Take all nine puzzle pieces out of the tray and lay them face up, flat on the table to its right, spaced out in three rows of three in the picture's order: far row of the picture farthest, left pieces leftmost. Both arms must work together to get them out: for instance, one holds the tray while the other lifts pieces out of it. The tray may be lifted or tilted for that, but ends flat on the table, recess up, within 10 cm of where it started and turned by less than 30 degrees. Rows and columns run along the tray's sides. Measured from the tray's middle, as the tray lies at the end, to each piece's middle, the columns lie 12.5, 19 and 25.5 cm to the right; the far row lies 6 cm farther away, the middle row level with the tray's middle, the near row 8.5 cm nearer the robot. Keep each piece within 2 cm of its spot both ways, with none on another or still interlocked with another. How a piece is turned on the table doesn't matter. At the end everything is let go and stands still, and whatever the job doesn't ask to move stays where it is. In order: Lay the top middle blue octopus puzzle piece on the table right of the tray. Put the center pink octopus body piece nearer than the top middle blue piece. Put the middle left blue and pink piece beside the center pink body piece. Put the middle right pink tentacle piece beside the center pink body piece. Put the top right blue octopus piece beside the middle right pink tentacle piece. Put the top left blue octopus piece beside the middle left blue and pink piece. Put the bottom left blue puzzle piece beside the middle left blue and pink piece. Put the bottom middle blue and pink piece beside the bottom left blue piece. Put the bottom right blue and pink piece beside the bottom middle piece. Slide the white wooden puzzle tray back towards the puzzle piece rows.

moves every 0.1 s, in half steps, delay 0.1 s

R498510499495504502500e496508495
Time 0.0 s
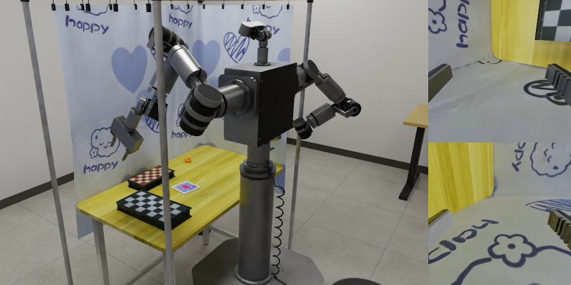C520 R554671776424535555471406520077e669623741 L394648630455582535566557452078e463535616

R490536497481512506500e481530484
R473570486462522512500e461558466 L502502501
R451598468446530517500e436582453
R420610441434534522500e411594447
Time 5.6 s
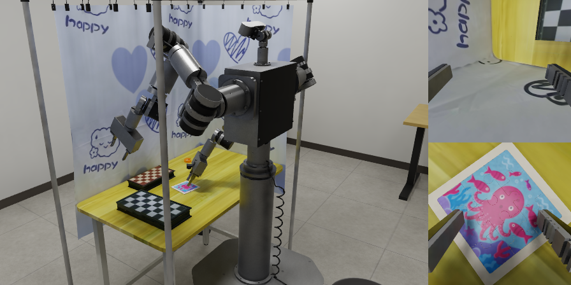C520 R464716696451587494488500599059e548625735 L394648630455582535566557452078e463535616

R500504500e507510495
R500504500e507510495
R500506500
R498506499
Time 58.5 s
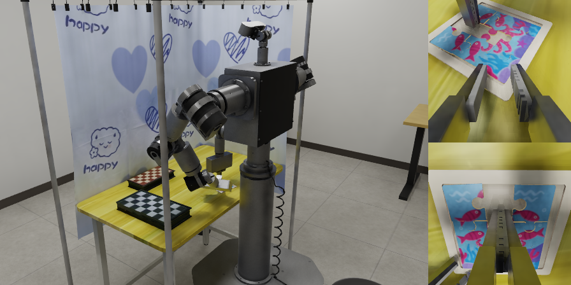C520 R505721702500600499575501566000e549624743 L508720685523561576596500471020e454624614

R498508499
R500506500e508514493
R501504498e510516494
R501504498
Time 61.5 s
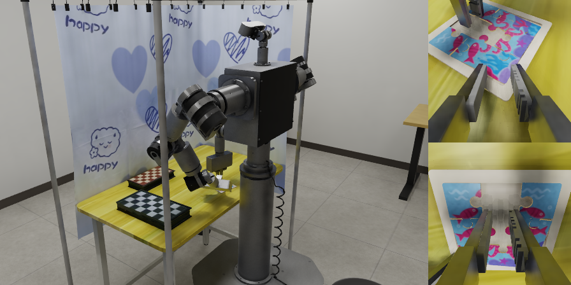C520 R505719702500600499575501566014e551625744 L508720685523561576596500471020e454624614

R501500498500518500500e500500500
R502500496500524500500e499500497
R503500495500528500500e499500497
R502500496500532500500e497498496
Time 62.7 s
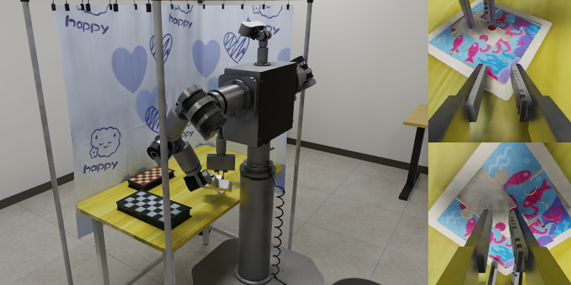C520 R507720700500600499599500490014e550625744 L508720685523561576596500471020e454624614

R503500495500544500500e498500495
R503500495501542498500e498500495
R503502495501538498500e497498496
R503502495500536500500e498498499
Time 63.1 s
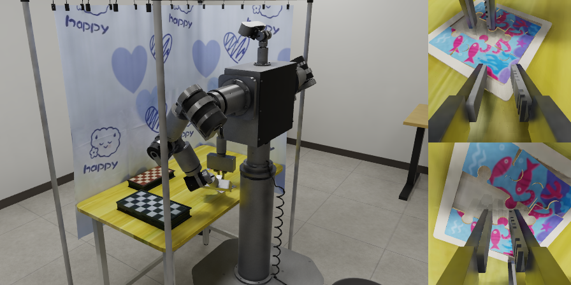C520 R508720699500600499589499454014e550625743 L508720685523561576596500471020e454624614

R505500496500534500500e501500503
R504500497500530500500e499500502
R504500497500524500500e499498502
R501500498500518500500e500500500
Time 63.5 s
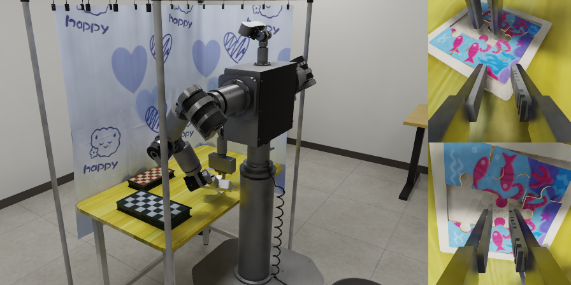C520 R509720698500600499575500434014e550625743 L508720685523561576596500471020e454624614

R501500498500514500500e500500500
R501500498500508500500e500500500
Re500500500
hold
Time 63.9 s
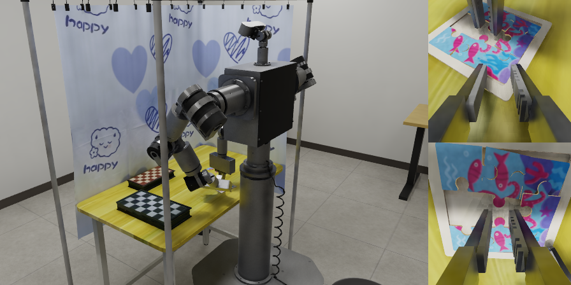C520 R509720698500600499571500430014e550625743 L508720685523561576596500471020e454624614

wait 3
R500502500
R500504500
R501504498
R501504498
R501506498
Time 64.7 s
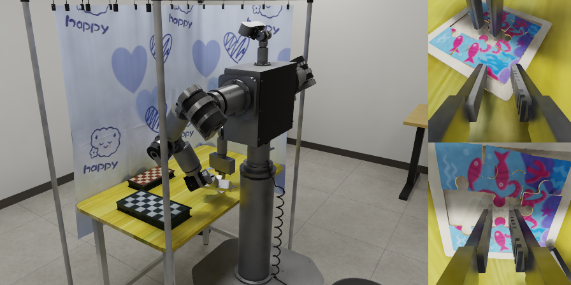C520 R509720698500600499571500430014e550625743 L508720685523561576596500471020e454624614

R500506500e511514497
Re510512498
hold
hold
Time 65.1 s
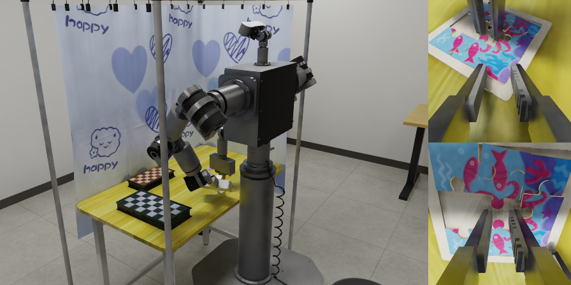C520 R509721698500600499571500429014e551626742 L508720685523561576596500471020e454624614

hold
R498504499
R497506496
R499506497
R500506500
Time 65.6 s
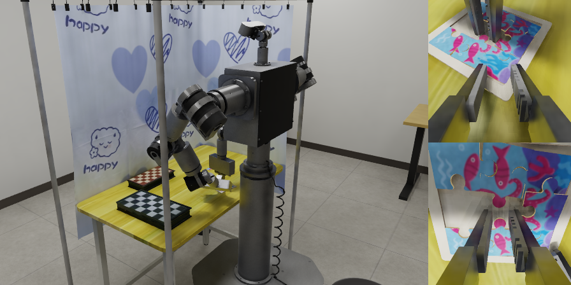C520 R508722697500600499570500429014e551627741 L508720685523561576596500471020e454624614

R498504499
R496502498
hold
hold
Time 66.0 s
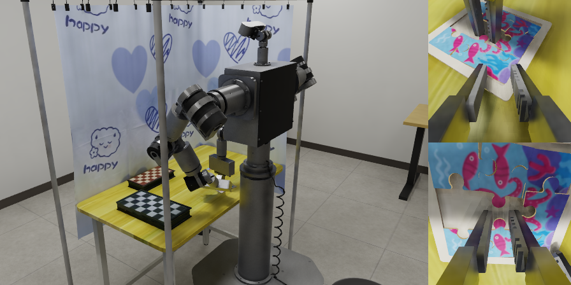C520 R508722697500600499570500429014e551627740 L508720685523561576596500471020e454624614

R499500497499500502494
R498502499499500502494
hold
hold
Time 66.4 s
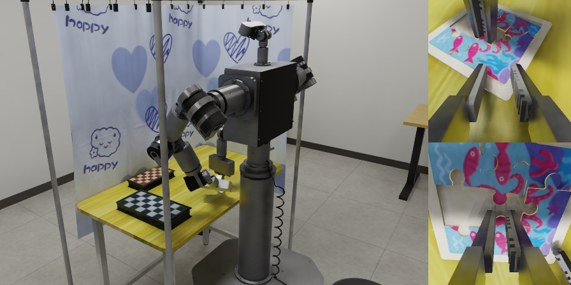C520 R507722697499600499570500429008e551627741 L508720685523561576596500471020e454624614

hold
R499496502
R498492504
R498486504
R500482500
R500488500
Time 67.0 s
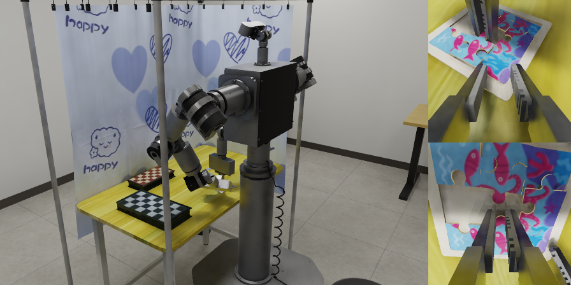C520 R508720697499600499571500430008e551626741 L508720685523561576596500471020e454624614

hold
hold
hold
R490500520500506500500e503502506
R468500569499520502500e516508526
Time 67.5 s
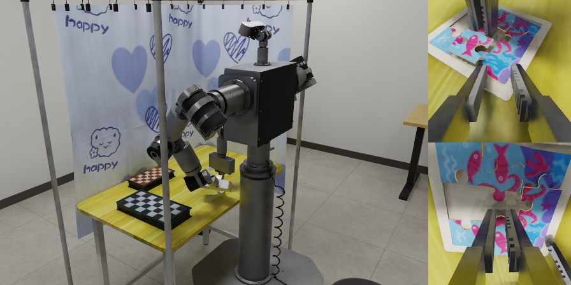C520 R507719698499600499570500428008e552626744 L508720685523561576596500471020e454624614

R458502625499536502500e531516545
R466508660500544500500e539518552
R488512654501540498500e539516547
R501508606501526498500e526510532
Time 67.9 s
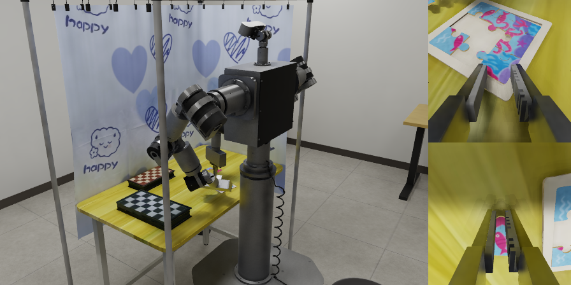C520 R500720729498600499546500411008e557629752 L508720685523561576596500471020e454624614

R505504543501510498500e511504513
R501502507
hold
hold
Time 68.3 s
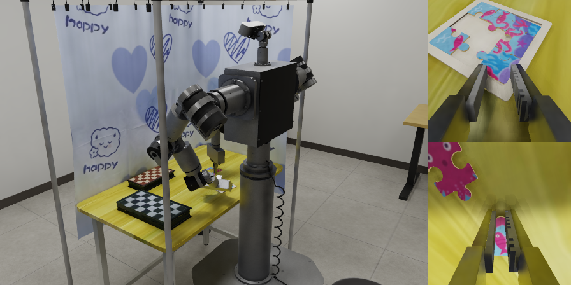C520 R500721735499600500542500409008e559630755 L508720685523561576596500471020e454624614

hold
hold
R500500500500500500507
R500500500500500500507
hold
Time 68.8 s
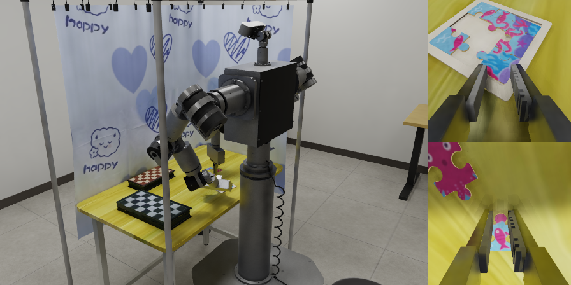C520 R500721735499600500542500409013e559630754 L508720685523561576596500471020e454624614

hold
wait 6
R499496477499496502500e495498497
R498490418498490504500e480490483
R510488363499482502500e464480465
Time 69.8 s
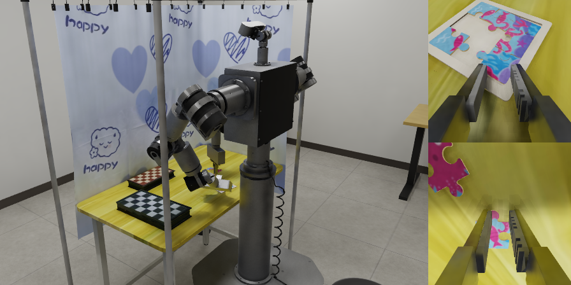C520 R500721730498600499544500410014e558629753 L508720685523561576596500471020e454624614

R535494347500478500500e457476457
R554500370501480498500e464478461
R547502423502486496500e478486473
R519502472501494498500e490494488
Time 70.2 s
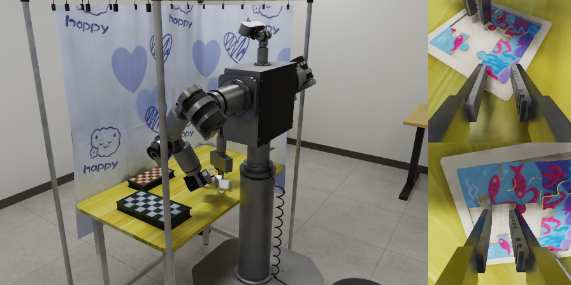C520 R509719699500600499557499418014e551625746 L508720685523561576596500471020e454624614

R502500496
hold
hold
hold
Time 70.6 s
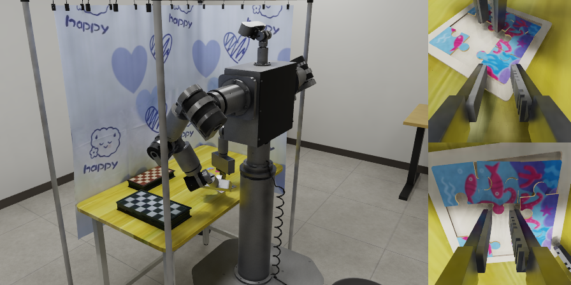C520 R510720699499600499558499418014e550624745 L508720685523561576596500471020e454624614

hold
R499502497
R499504497
R501504498
R501504498
R501504498
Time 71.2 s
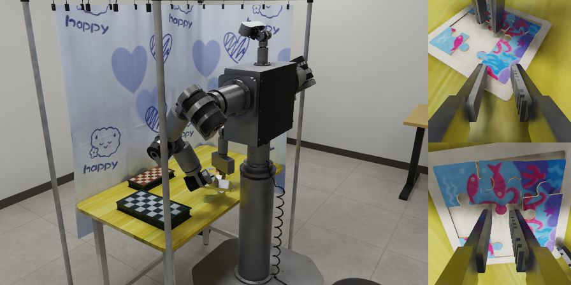C520 R509720699499600499557500418014e550625745 L508720685523561576596500471020e454624614

R501504498e508514493
Re510514494
hold
hold
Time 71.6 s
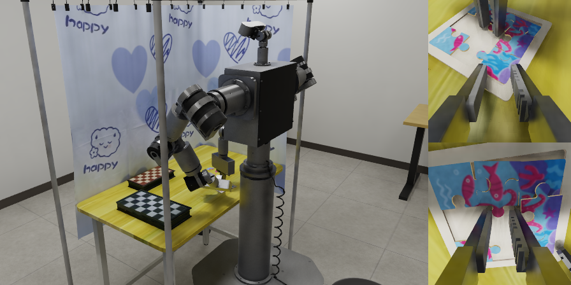C520 R510721699500600499557500418014e551626744 L508720685523561576596500471020e454624614

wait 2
R498504499
R496508498
R498506499
R500506500
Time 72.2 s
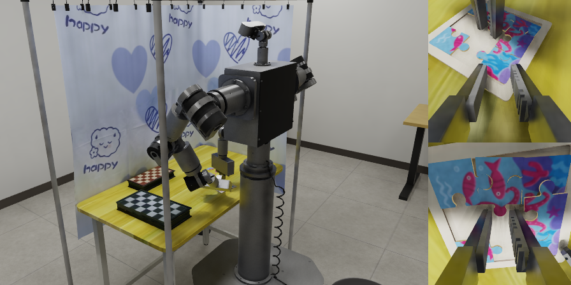C520 R509722699499600499557500418014e551627743 L508720685523561576596500471020e454624614

hold
hold
R501500498500500500493
R501500498500500500493
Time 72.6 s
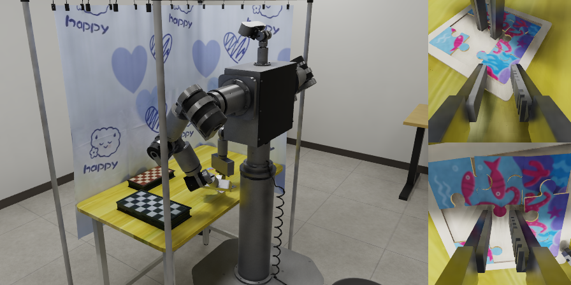C520 R509722699499600499557500418011e551627743 L508720685523561576596500471020e454624614

R500500500
hold
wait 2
R498494504
R497490505
